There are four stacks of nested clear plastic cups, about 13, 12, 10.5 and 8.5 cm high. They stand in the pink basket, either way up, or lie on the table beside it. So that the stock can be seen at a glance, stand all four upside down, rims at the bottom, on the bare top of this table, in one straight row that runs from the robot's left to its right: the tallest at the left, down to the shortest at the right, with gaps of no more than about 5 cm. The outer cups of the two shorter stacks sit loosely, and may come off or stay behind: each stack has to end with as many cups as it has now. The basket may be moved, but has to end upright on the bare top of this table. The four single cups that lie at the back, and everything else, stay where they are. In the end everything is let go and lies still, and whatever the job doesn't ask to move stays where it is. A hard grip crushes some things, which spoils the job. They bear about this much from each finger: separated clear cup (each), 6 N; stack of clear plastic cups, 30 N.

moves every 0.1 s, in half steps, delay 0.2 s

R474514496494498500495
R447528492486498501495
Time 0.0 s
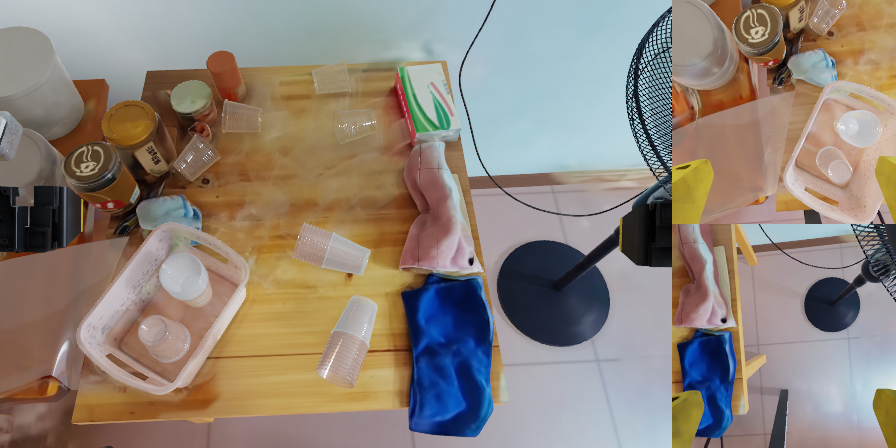C565 R589622302497592540600504498094 L415624309496591541600505499094

R425540488480498504490
R447530488484502503492
R453532486482508501495
R449538484480508502500
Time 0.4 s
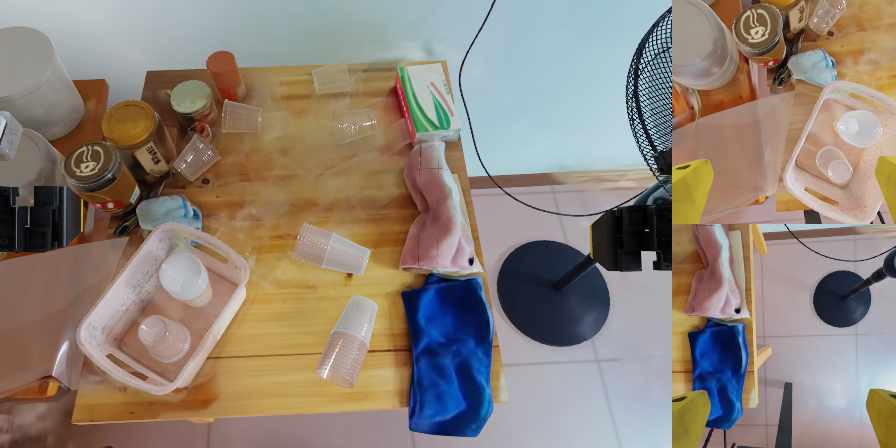C565 R578627301493594534600506504083 L415624309496591541600505499094

R432548483476506500500
R451540486478506502500
R455538486478510502500
R451538484478510502500
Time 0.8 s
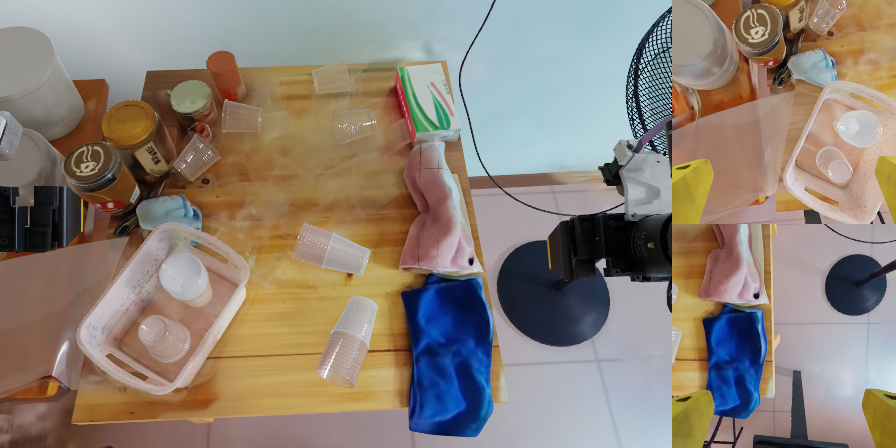C565 R568632300492596526600507506083 L415624309496591541600505499094

R434546481476508500500
R451538484480508500500
R453538484478512500500
R449538484478514500500
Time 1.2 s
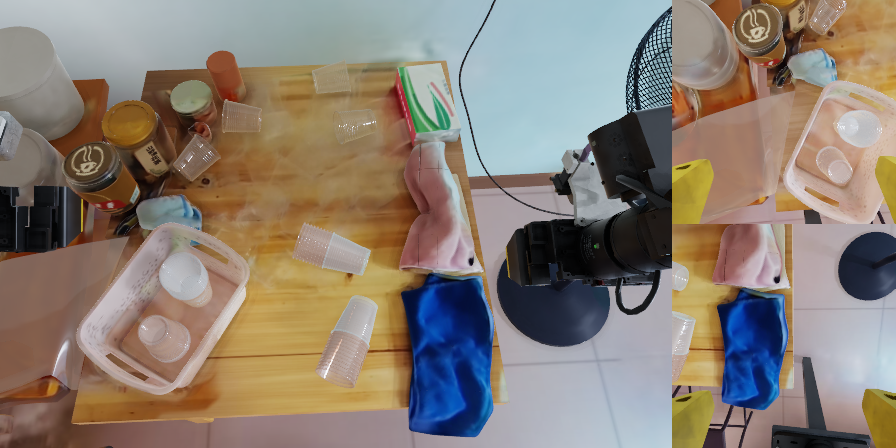C565 R558637299491598516600508505083 L415624309496591541600505499094

R434544481474512502500
R451536484480510502500
R451534484478514502500
R440536483478516502500
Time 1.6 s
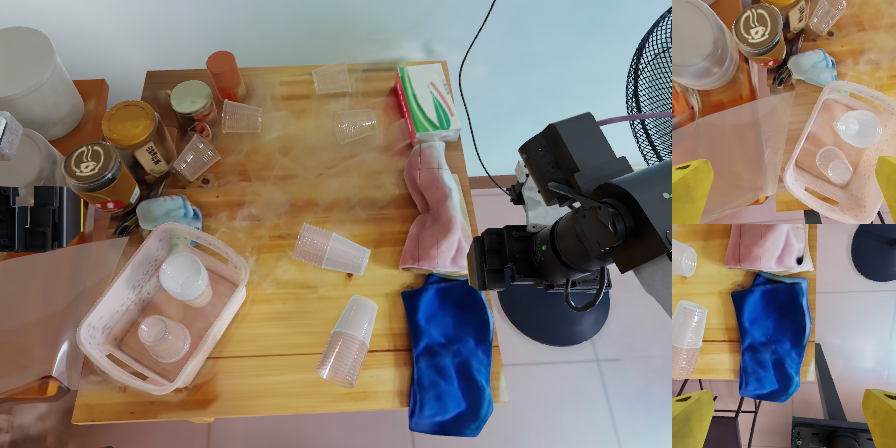C565 R549643298491599507600509502083 L415624309496591541600505499094

R426542482474516502500
R443530487480514504500
R443526491482518505500
R435522491482520505500
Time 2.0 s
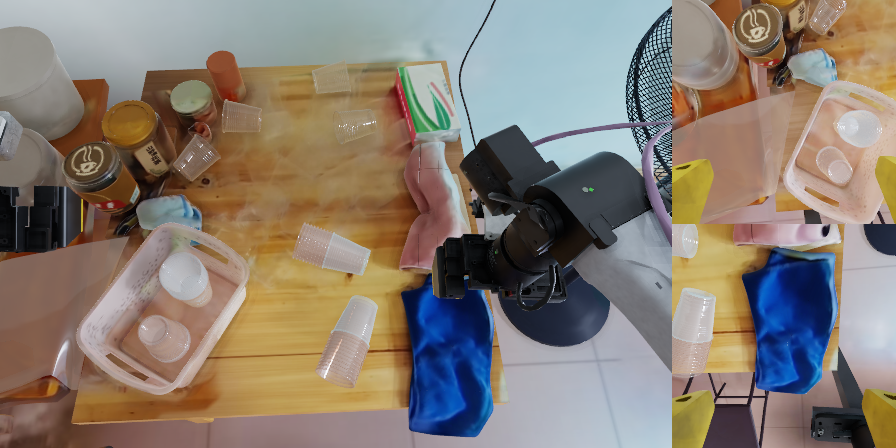C565 R539650295492600496600508497083 L415624309496591541600505499094

R421530490478522504500
R435524491482516503500
R439526491482520503500
R435524489480524504500
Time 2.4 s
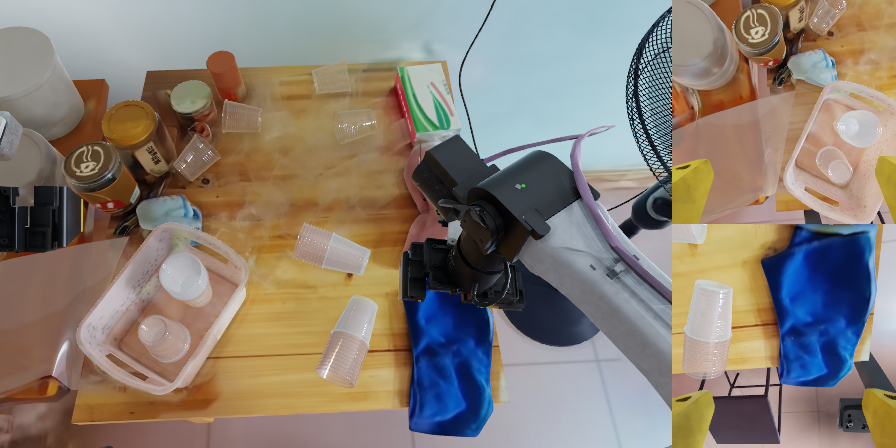C565 R529655295490599488599509489083 L415624309496591541600505499094

R423530488476526502500
R437524489480520502500
R439526487478522500500
R443522487480524500500
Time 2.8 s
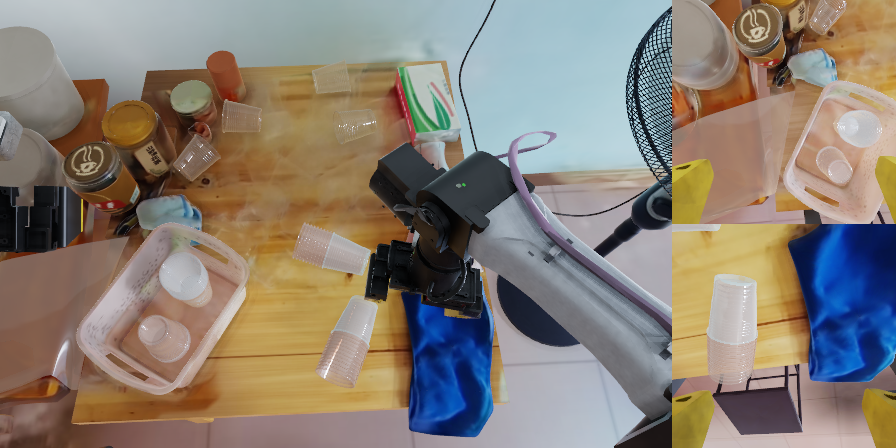C565 R520661295489597481598507480083 L415624309496591541600505499094

R441524487480524498500
R447526484480520498500
R461518485482516497500
R471514490486514499500
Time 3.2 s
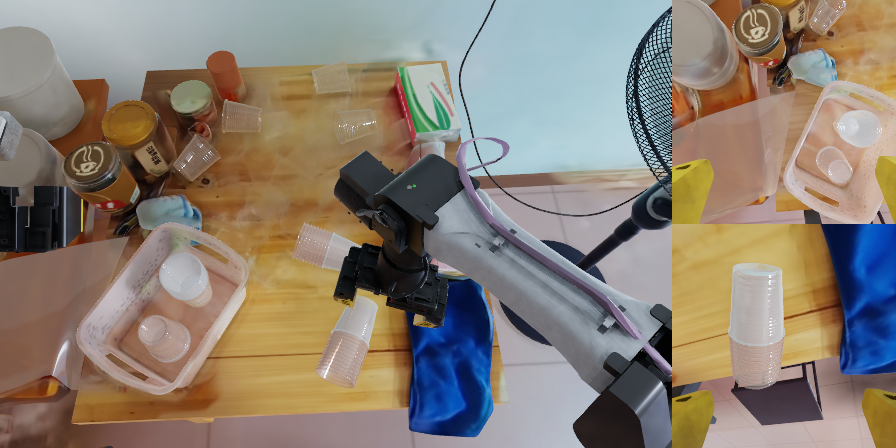C565 R511666294487596474595505470083 L415624309496591541600505499094

R477514492488512499500
R479514490488510497500
R479514492490508497500
R479514492490508497500
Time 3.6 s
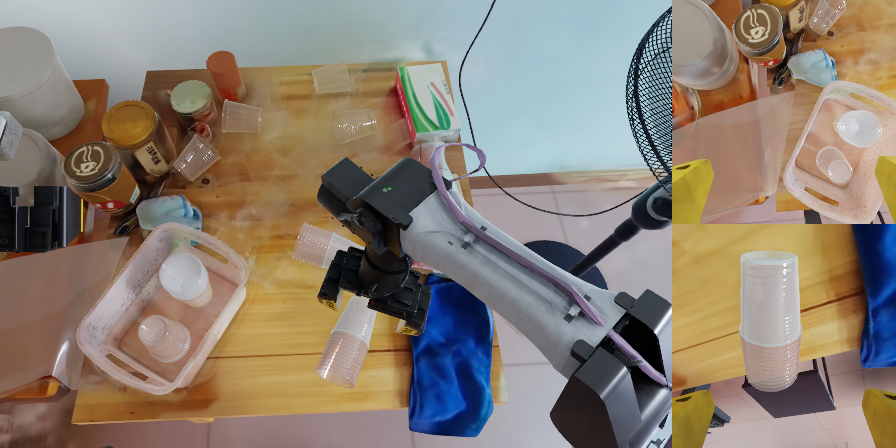C565 R508668294485594471594503465083 L415624309496591541600505499094

R483512491492508497500
R483512491492506497500
R485510491492506499500
R489508493492504499500
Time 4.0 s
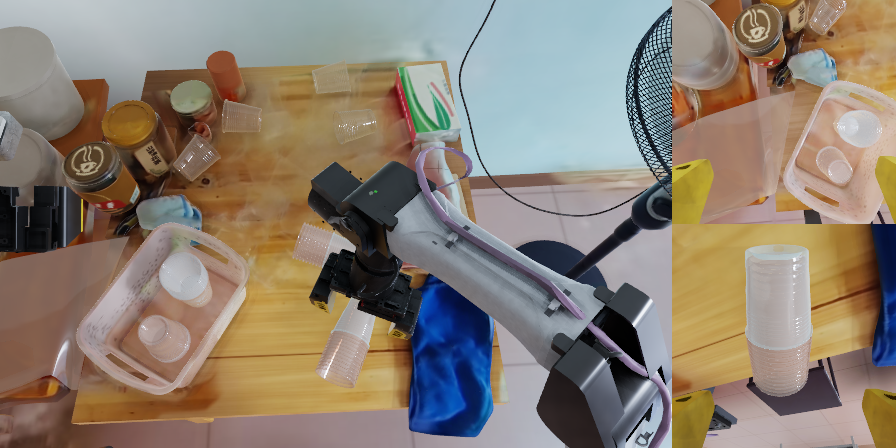C565 R505671293485594469593502462083 L415624309496591541600505499094

R494504495494504498500
R498502494494502496500
R498502494494502496500
R498502494494502496500
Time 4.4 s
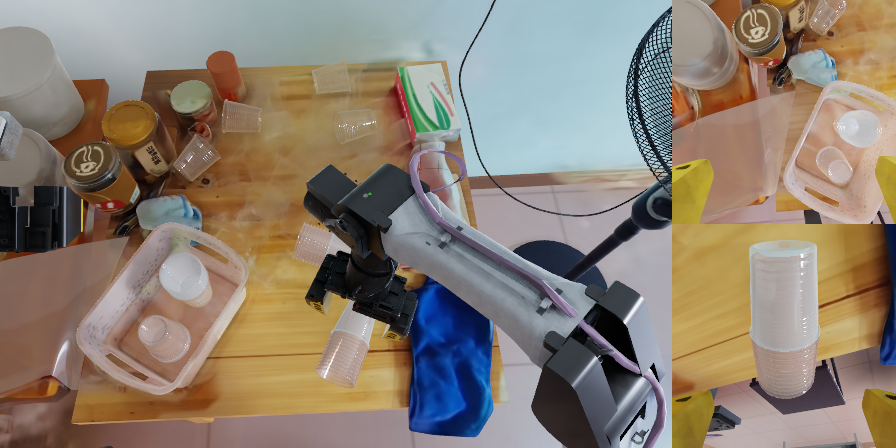C565 R504671293485594468592502461083 L415624309496591541600505499094

R499502492494502496500
R501500490494502496500
R503498490494500496500
R503498492
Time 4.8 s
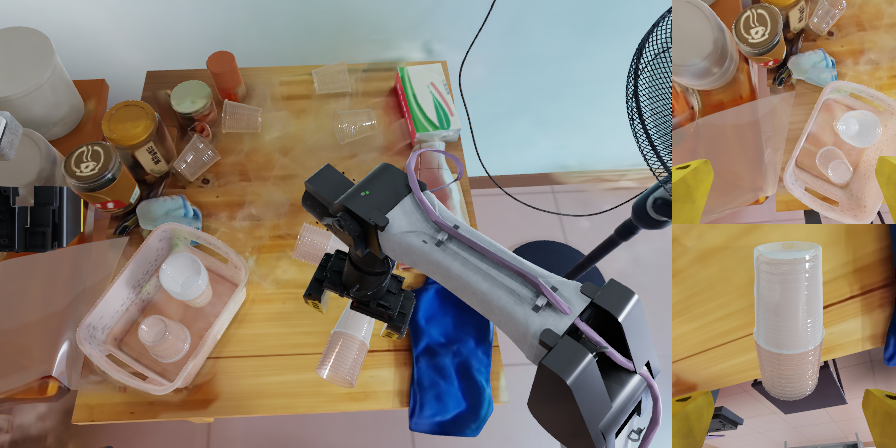C565 R504672293485593468592502461083 L415624309496591541600505499094

R504500496
R504500498
hold
hold
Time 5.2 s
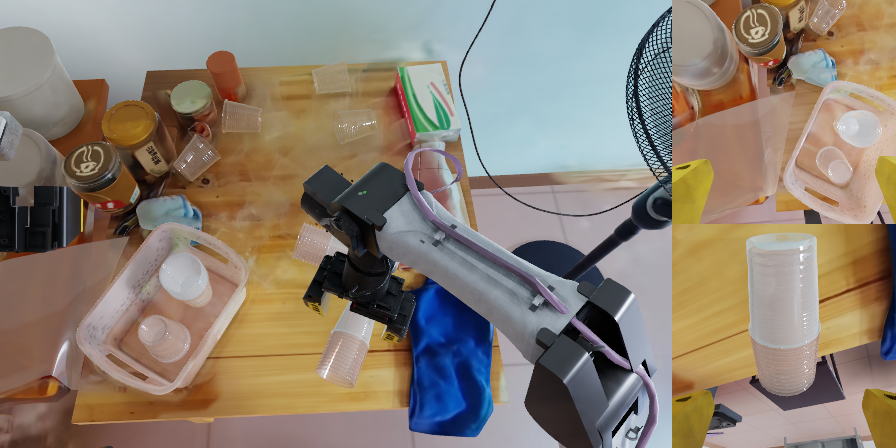C565 R504672293486593466592500461083 L415624309496591541600505499094

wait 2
R492524495498500502500
R485546489494502502500
R485568485492502503500
R487576487492502503500
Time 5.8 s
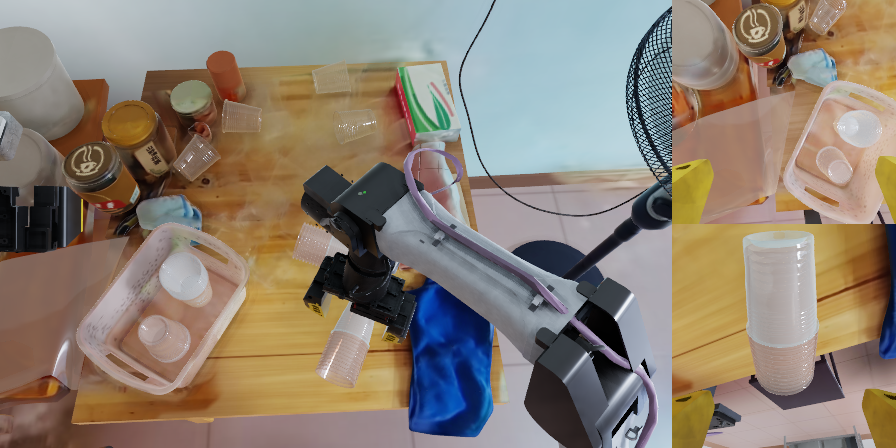C565 R504673292485592465592500461083 L415624309496591541600505499094

R489566493
R490542499
R490532499502500506500
R490530497
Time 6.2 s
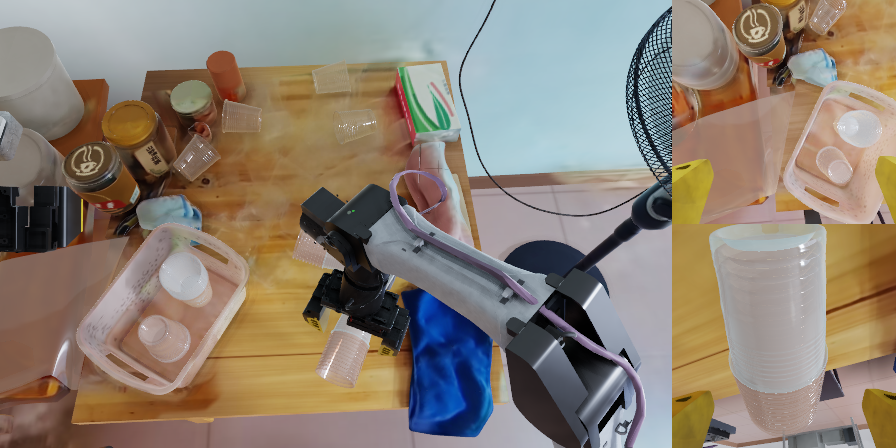C565 R503683290486591460592497461083 L415624309496591541600505499094

R494532495
R495532492
R495532492
R496530494502500502500
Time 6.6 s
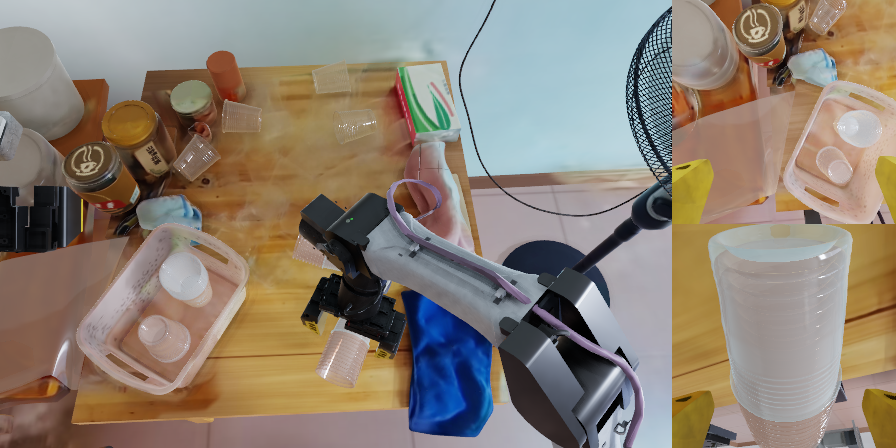C565 R502686289485591461592499461083 L415624309496591541600505499094

R496528494
R496526494
R498520496
R498516496
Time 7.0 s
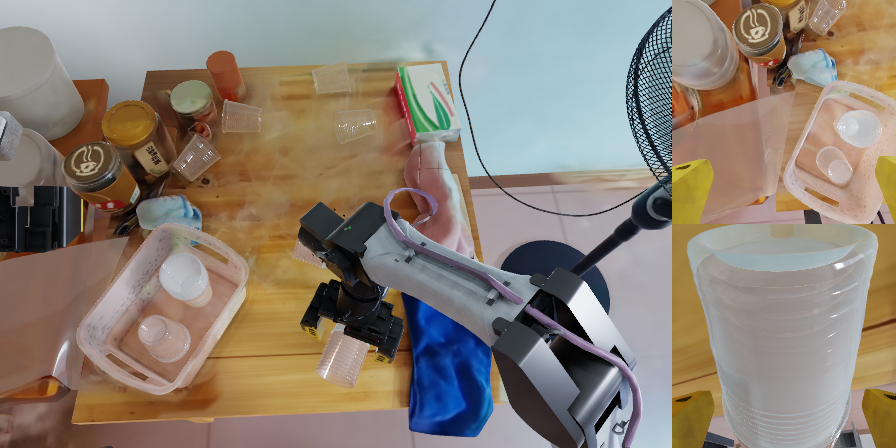C565 R502689288484591461592500462083 L415624309496591541600505499094

R500512498
R502512496
R502512496
R502512496
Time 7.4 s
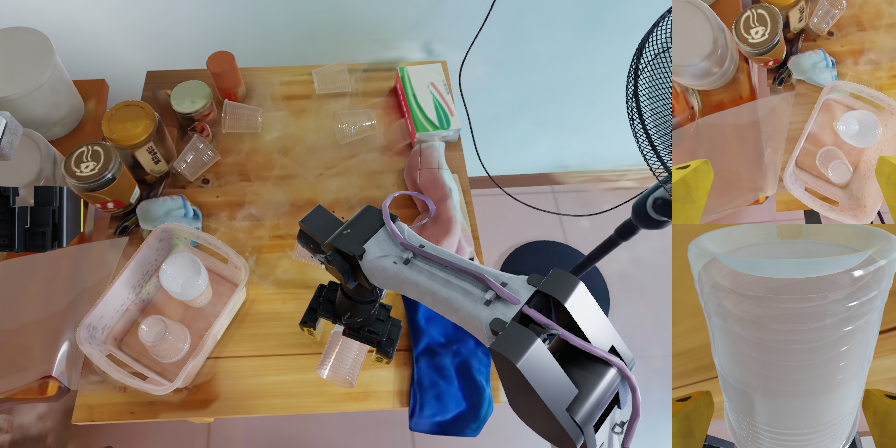C565 R501690288484591462592500462083 L415624309496591541600505499094

R502508496
R500504498
hold
hold
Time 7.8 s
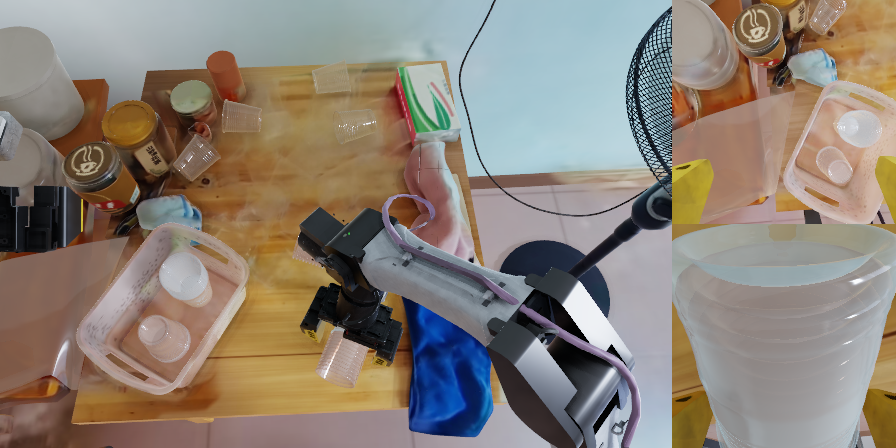C565 R502691288484591462592500461083 L415624309496591541600505499094

hold
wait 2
R500498500500498500495
R500500500500498500495
R500498500500498500492
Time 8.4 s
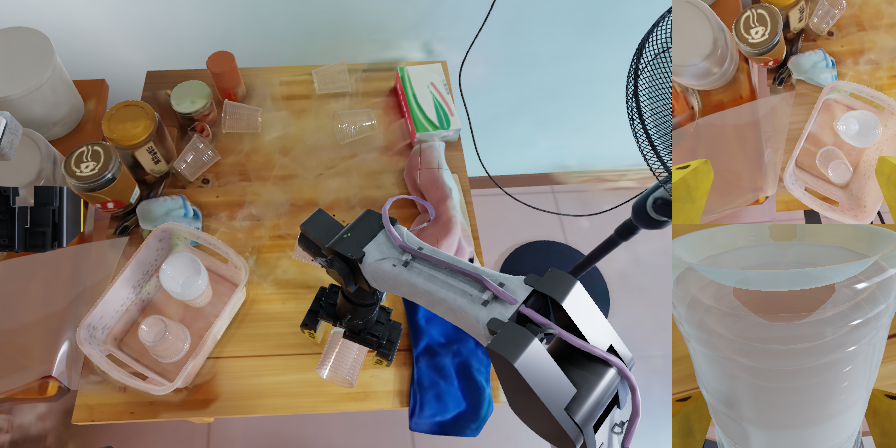C565 R502691288484591462592500461081 L415624309496591541600505499094

R500498500500498500492
R500498500500498500492
R500498500500498500492
R500498500500498500492
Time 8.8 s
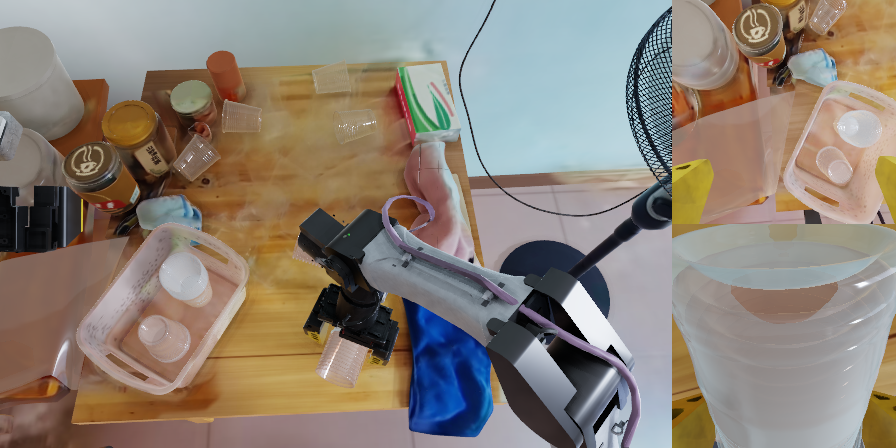C565 R501691288484591462592500461070 L415624309496591541600505499094

R500498500500500500492
R500498500500500500493
R500500500500500500495
hold
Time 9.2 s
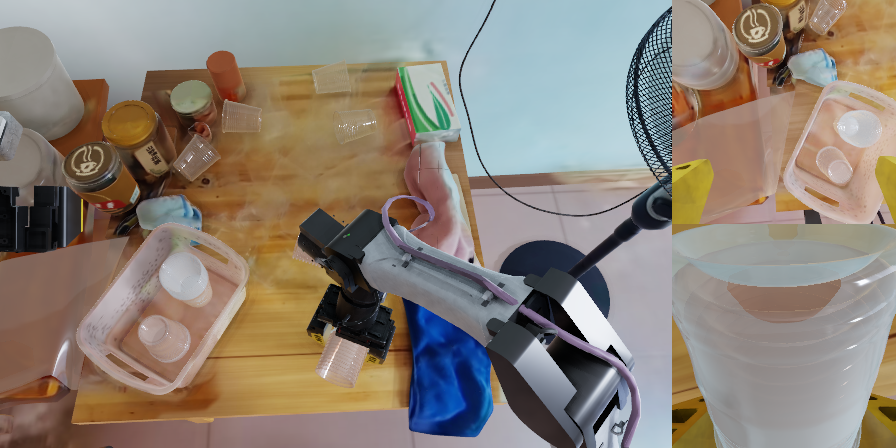C565 R501691288484591462592500461061 L415624309496591541600505499094

hold
R500486502500500500506
R500472502
R496450506500498504500
R493432509503496508500
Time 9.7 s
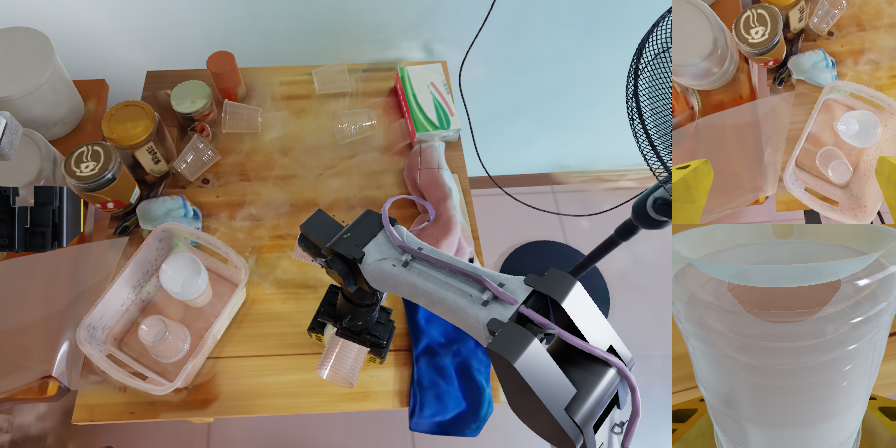C565 R502691287485591461592499462061 L415624309496591541600505499094

R486416519507492517500
R480402526510488525500
R473388536515482537500
R468376545520478545500
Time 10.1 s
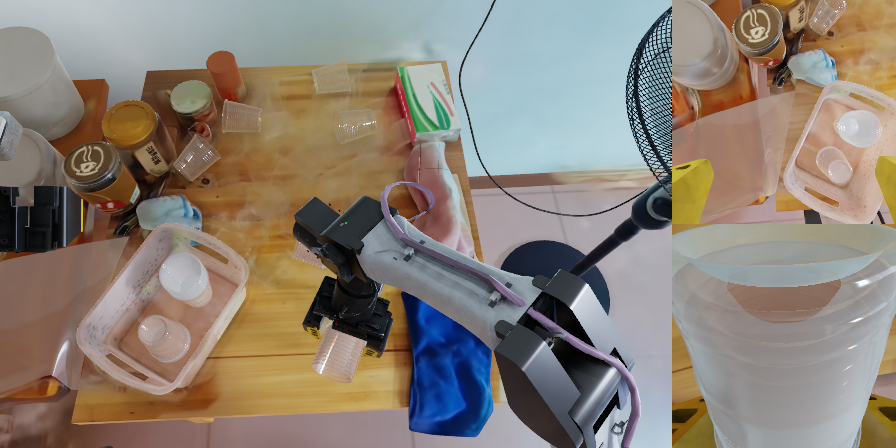C565 R499683289483591461594503466061 L415624309496591541600505499094

R468372549524476550500
R466374549528474550500
R466378545530472550500
R464378545532472550500
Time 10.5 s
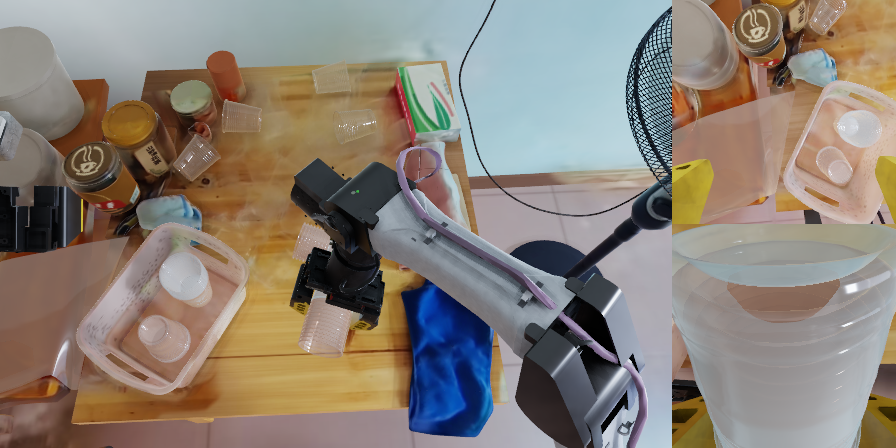C565 R494668296468589467594525477061 L415624309496591541600505499094

R464380545534472549500
R466382547536472549500
R470402549538472547500
R476420548538472547500
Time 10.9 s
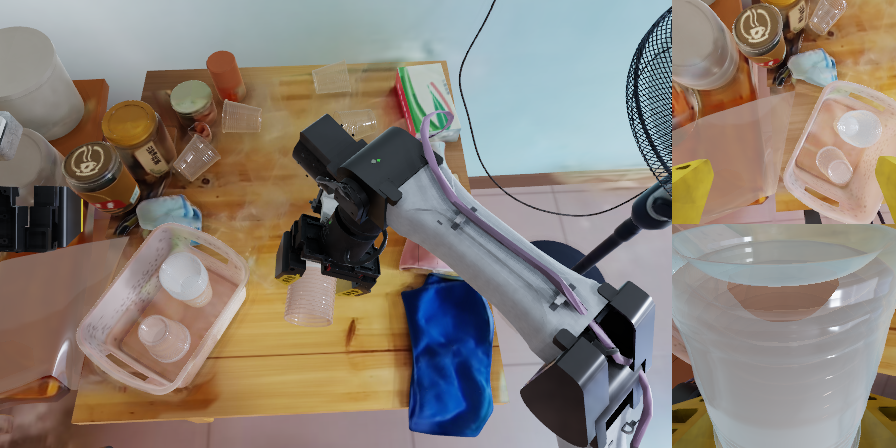C565 R488652302454585474588546494061 L415624309496591541600505499094

R484450551542472545500
R486460555546474548500
R489468557552474550500
R487462559556476552500
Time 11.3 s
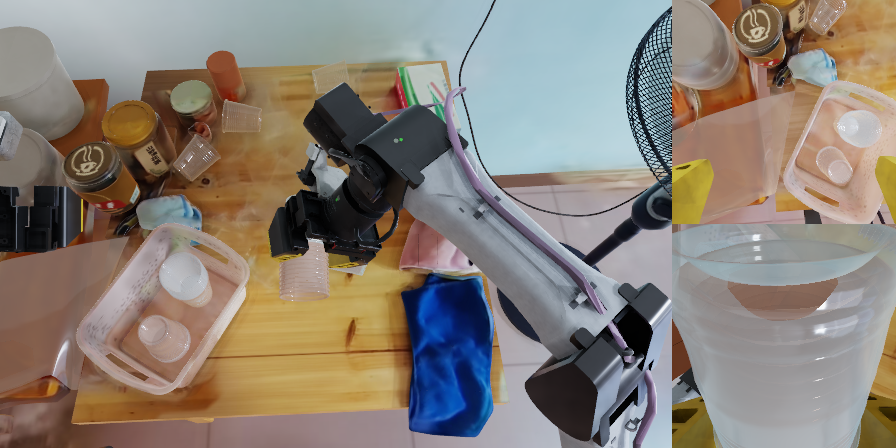C565 R487648307444579477580560511061 L415624309496591541600505500094

R483454564562476553500
R481450566567476555500
R481448566568476553500
R483446564570476550500
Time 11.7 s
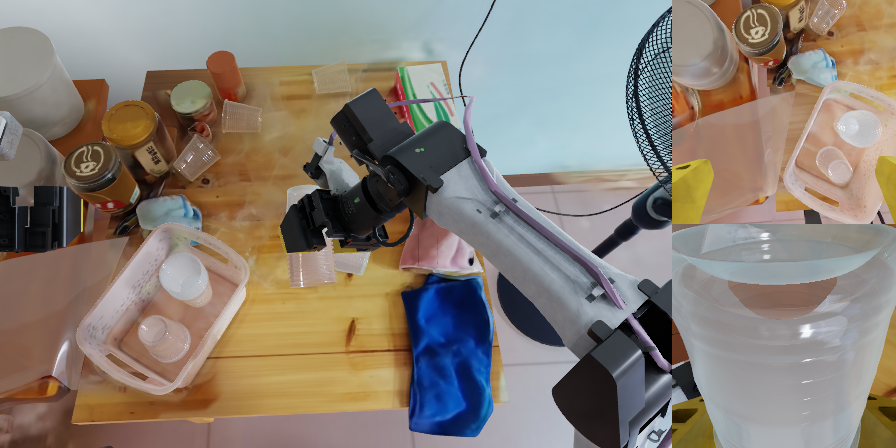C565 R489651312433573484567568530061 L415624309496591541600505499094

R481446564572476548500
R479446562574476546500
R465456563576476544500
R451464566578478542500
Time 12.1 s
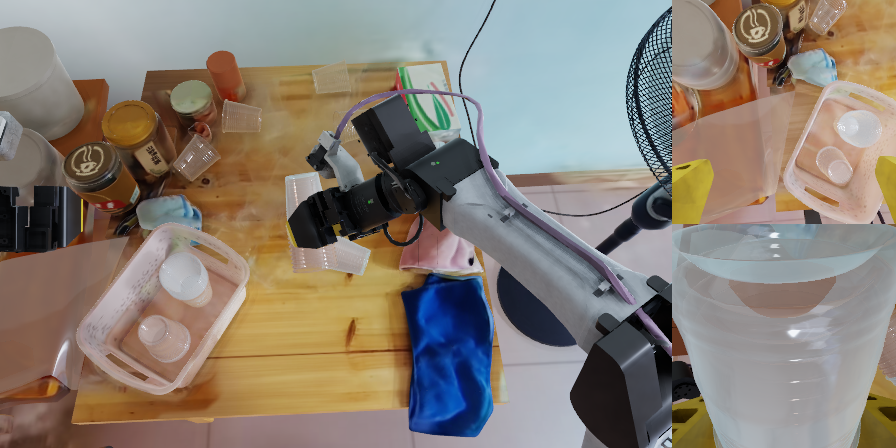C565 R489654318424564493552568551061 L415624309496591541600505500094

R437476567573480538500
R427494568569480533500
R431510562558484527500
R428516554554486524500
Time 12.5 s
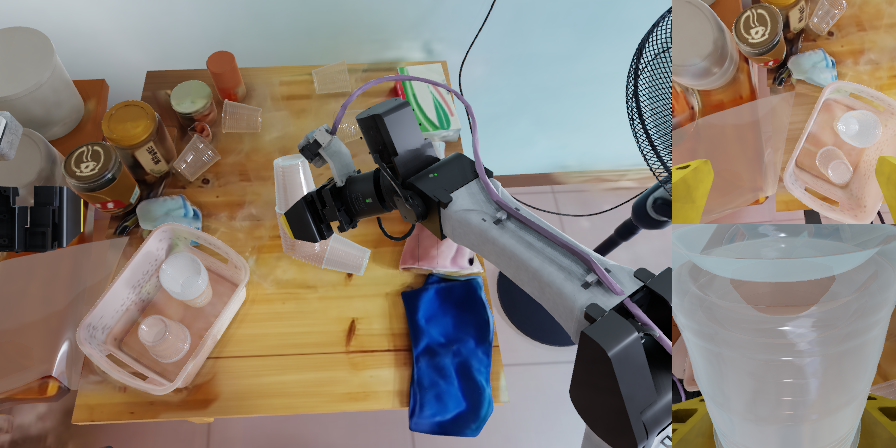C565 R484655326416555502539556573061 L415624309496591541600505500094

R424506554554488524500
R423498562558488525500
R421496569560492525500
R421494571560494525500
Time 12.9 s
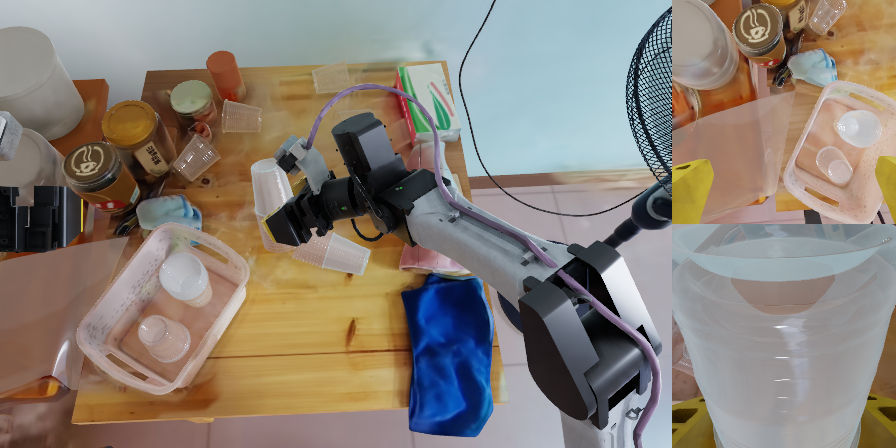C565 R474666330414551503530546584061 L415624309496591541600505500094

R423494570560496525500
R440480557550496522500
R442482555550498522500
R442484555548498522500
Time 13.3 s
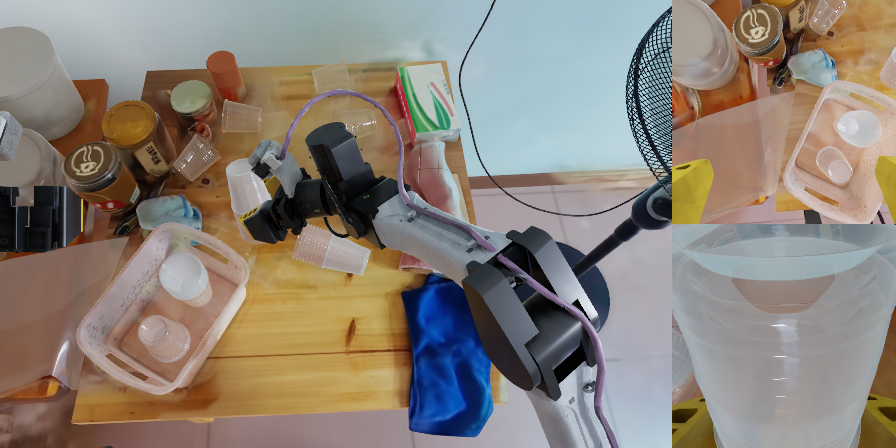C565 R464675336411545508524531592061 L415624309496591541600505500094

R437490559550500522500
R444494551544500519500
R457496540537500517500
R469486535532502518500
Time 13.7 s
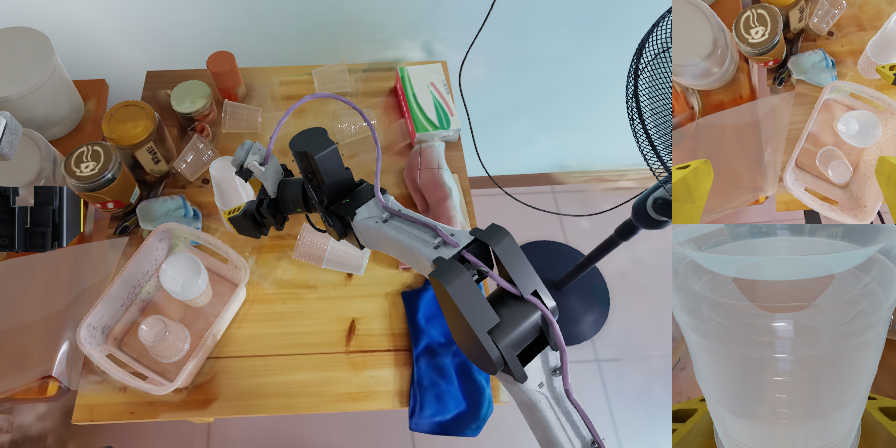C565 R456681341409540512521519596061 L415624309496591541600505500094

R477482532529502516500
R482488528523502514500
R484492523521502512500
R486496519517502511500
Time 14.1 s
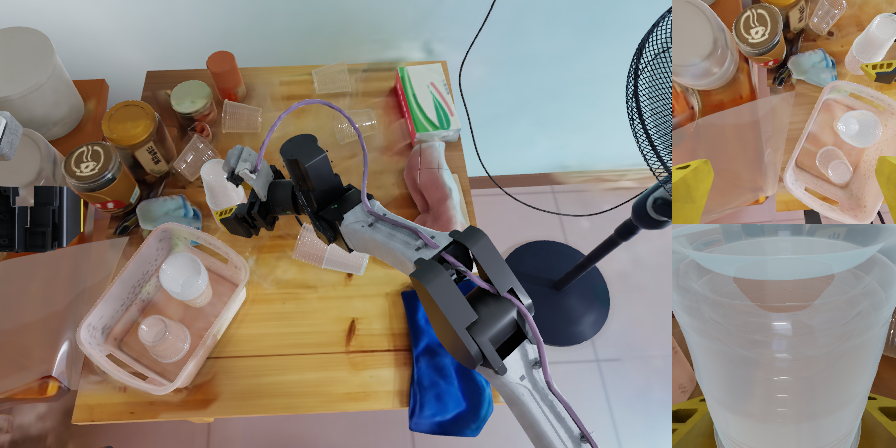C565 R453684344408536514519511598061 L415624309496591541600505500094

R487500517515502509500
R489506517513504509500
R489510515513504507500
R491510513510504505500
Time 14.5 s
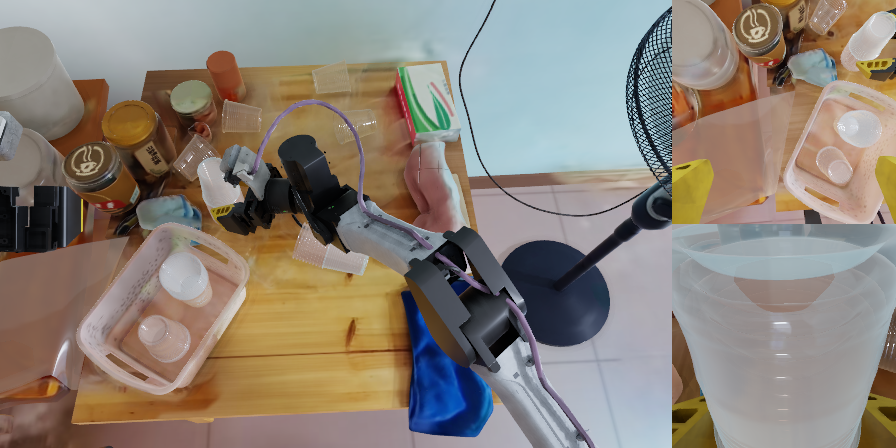C565 R452684345407533515519507598061 L415624309496591541600505500094

R495508510508504505500
R497508508504502504500
R499508508504504504500
R499508508504504504500
